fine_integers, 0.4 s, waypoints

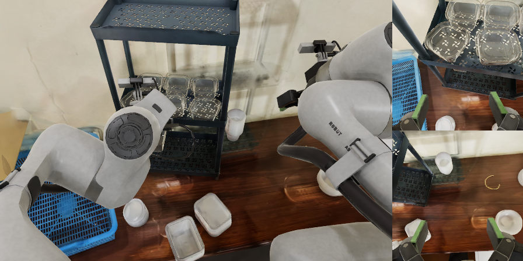R 355 -363 413, 50 2 -87, -1 -100 -3, 90. L 395 47 371, 71 0 -71, -3 -100 -4, 91. Camera -117 -2 925, 64 -12 -76, -18 -98 0
35547,-36286,41293,-30097,309,-7988,9009,39480,4745,37138,-28813,658,-11927,9080

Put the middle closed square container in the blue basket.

35547,-36286,41293,-30096,309,-7988,9008,41090,-2491,36322,-28750,796,-13140,9080
